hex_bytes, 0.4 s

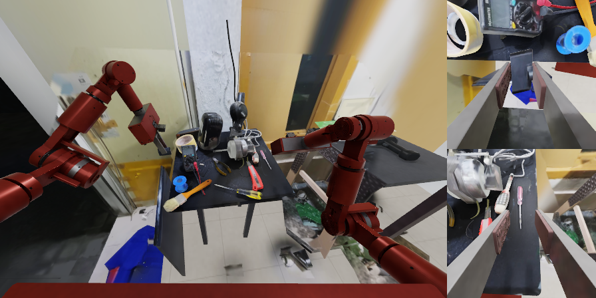R 235 388 484, -11 74 66, 99 0 15, 32. L -250 384 499, 22 97 7, 18 3 -98, 25. Base. Head 0 37. Camera 513, 0 61 79, 100 0 0

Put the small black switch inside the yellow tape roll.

800800800800800800A7E800800800800800800FFF8FC7CA800800800
